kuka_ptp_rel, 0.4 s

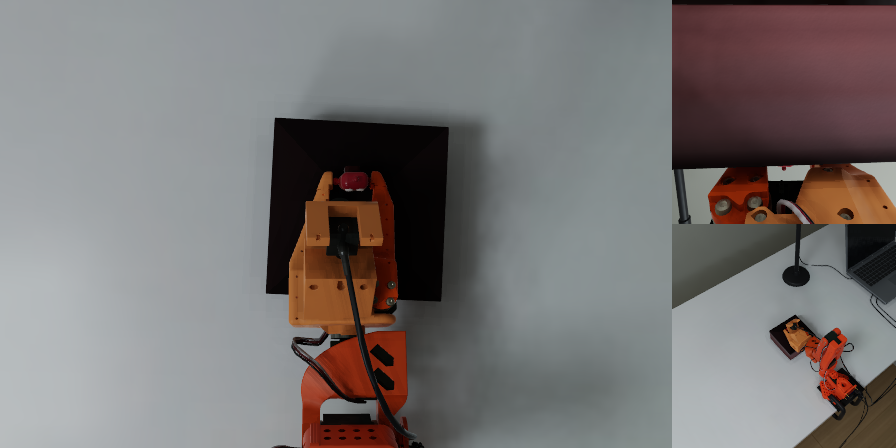R joints -2 -4 88 -73 -88, 223 2 71, 98 3 -19, -3 100 1, 24. Camera 189 26 477, 3 -3 -100, 3 -100 3

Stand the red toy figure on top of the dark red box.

PTP_REL {A1 0.09, A2 -0.10, A3 -0.09, A4 0.17, A5 0.01}
GRIP(18.6)
